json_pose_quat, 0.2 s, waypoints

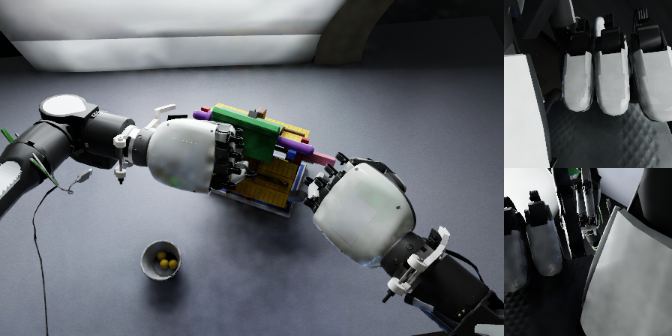R 337 -106 205, 38 1 -92, -70 -65 -30, 91, tips 17 135 80, 20 18 93, 23 74 8, 40 72 -2, 58 70 -13. L 426 54 156, -16 -47 -87, -35 -80 49, 22, tips 34 -96 69, 36 -53 75, 15 -76 6, 30 -74 -6, 46 -72 -18. Camera 166 40 744, 40 -2 -92, -6 -100 0
{"right": {"position": [0.337, -0.106, 0.205], "rotation": [0.086, -0.892, 0.407, -0.174], "gripper": 0.091, "thumb": [0.017, 0.135, 0.080], "index": [0.020, 0.018, 0.093], "middle": [0.023, 0.074, 0.008], "ring": [0.040, 0.072, -0.002], "little": [0.058, 0.070, -0.013]}, "left": {"position": [0.426, 0.054, 0.156], "rotation": [0.254, 0.947, -0.191, -0.033], "gripper": 0.022, "thumb": [0.034, -0.096, 0.069], "index": [0.036, -0.053, 0.075], "middle": [0.015, -0.076, 0.006], "ring": [0.030, -0.074, -0.006], "little": [0.046, -0.072, -0.018]}}

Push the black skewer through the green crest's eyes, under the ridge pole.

{"right": {"position": [0.337, -0.106, 0.206], "rotation": [0.086, -0.892, 0.408, -0.174], "gripper": 0.096, "thumb": [0.017, 0.134, 0.080], "index": [0.020, 0.019, 0.093]}, "left": {"position": [0.418, 0.057, 0.161], "rotation": [0.260, 0.943, -0.204, -0.040], "gripper": 0.033, "thumb": [0.034, -0.097, 0.069], "index": [0.036, -0.052, 0.076]}}
